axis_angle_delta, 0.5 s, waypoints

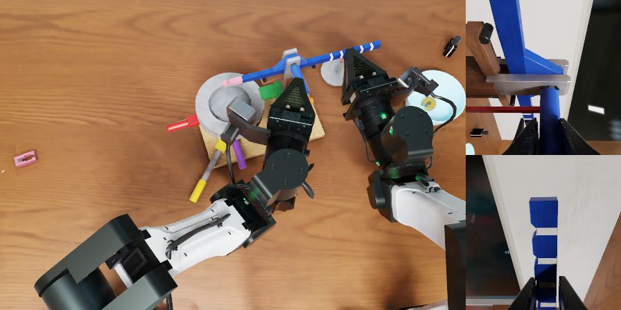R 447 -157 223, 95 30 1, 0 1 -100, 14. L 379 -63 247, 98 -21 0, 0 2 100, 14. Camera 35 35 898, 33 1 -94, 1 -100 0

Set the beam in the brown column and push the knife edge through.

right position: 0.0 0.0 0.0; rotation: 0.00 0.51 -0.86 0.1; gripper: 3.9
left position: 0.2 0.1 0.0; rotation: -0.52 -0.41 0.75 0.4; gripper: 0.0
